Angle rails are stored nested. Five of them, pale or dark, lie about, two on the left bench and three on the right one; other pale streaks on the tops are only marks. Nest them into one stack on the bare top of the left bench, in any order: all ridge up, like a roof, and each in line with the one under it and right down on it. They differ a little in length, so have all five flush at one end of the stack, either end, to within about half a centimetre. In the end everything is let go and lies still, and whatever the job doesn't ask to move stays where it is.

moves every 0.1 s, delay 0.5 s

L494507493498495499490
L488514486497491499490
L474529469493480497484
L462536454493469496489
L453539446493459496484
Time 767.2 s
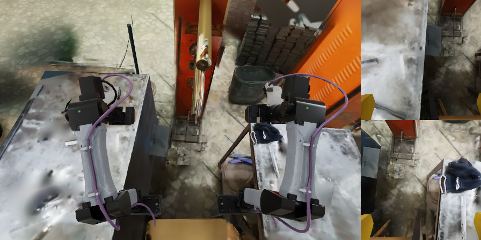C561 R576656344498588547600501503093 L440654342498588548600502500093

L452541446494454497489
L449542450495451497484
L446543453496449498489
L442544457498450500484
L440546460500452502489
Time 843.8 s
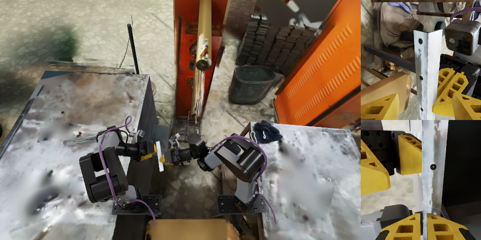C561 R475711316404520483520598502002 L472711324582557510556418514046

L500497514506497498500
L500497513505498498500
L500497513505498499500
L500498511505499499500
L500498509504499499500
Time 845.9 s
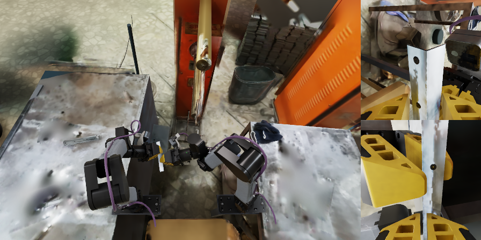C561 R475711316404521483521598502013 L476713327582555517554417512026

R572495495497512499500 L419491504475473513490
R555497491497511500500 L415502499464470515490
R529505488496504499500 L415511496455466515490
R514509488495500498500 L413515495451462515490
R506509491495498499500 L411515494451459515490
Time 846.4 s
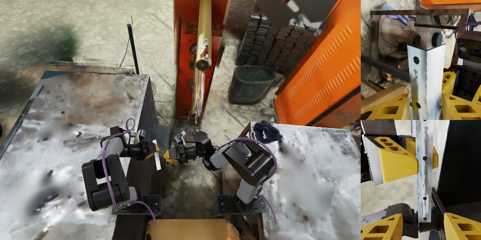C561 R488707320402520493520598503035 L466708330578557526554418518026

R504508492495498499500 L408514493452457516490
R504507492496498499500 L409512494456457517490
R504507493496498499500 L410511495460457517490
R504507494496499499500 L410510497464458518490
R503504496 L408510497468458519490
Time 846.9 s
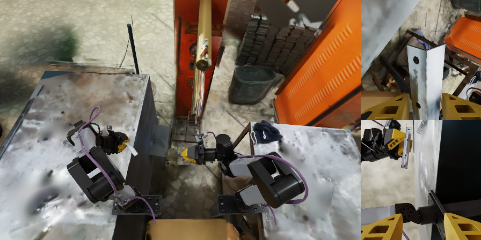C561 R501704320402520504520598502035 L431706337552580530547444568026

R501502497 L405513506476463520490
L403516512483467521490
L422531505485475515490
L441544493485481509490
L465544483486488504490
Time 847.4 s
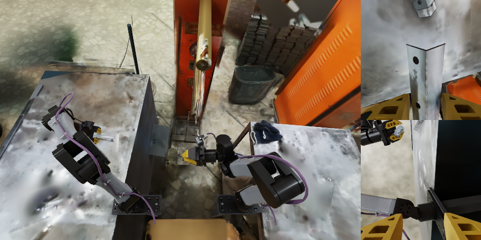C561 R502706318402521502521598499035 L395706346521596517511481597026

L476535481488492503490
L481520485491495504490
L484514487493497505490
L484514487493497504490
L485514487493497504490
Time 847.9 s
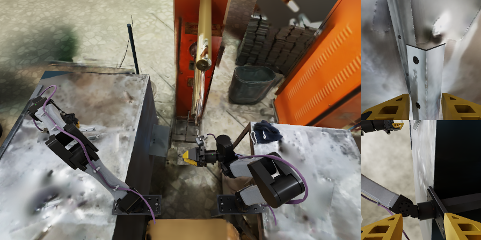C561 R502706318402521502521598498035 L371715352505600509485492599026

L486514487493498504490
L486514487493498504490
L487513488493498503490
L491511491494499502490
L495505495497499502490
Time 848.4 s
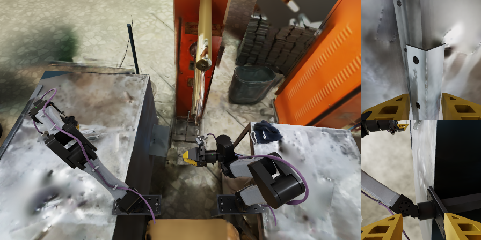C561 R502706318402521502521598498035 L370717351504600508483493598026

L497498499
L499495501
L500495501
L501495501
L501495501
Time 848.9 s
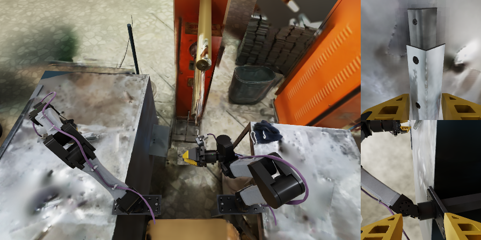C561 R502706318402521502521598498035 L367721348502600501482499598026

L501496501
L501496501
L501496501
L501496501
L501496501
L501496501
L501496501
L501496500
L501496500
L501498500
hold
L502502500
L502502500
